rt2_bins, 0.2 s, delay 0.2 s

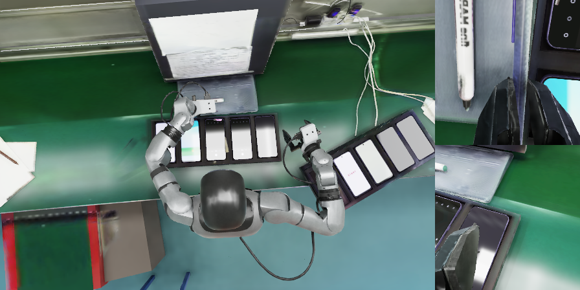R 258 -267 148, 81 30 -51, 35 -94 0, 79. L 358 79 61, 12 -23 -97, -99 -7 -10, 10. Camera 40 26 1257, 15 -1 -99, -7 -100 0

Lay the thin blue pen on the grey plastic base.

0 128 128 128 128 128 128 0 130 125 118 128 127 128 255
